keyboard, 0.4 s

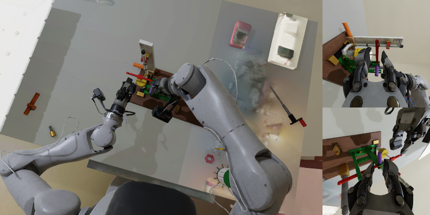R -17 823 249, -47 87 14, -82 -49 31, 24. L -131 858 294, 35 5 93, 1 -100 5, 27. Camera 1031, 0 98 21, 100 0 0

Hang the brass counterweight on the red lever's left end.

R> d51 r12 s16 k2 e7 j7 L> a47 f6 s7 k8 e4 j4 z23
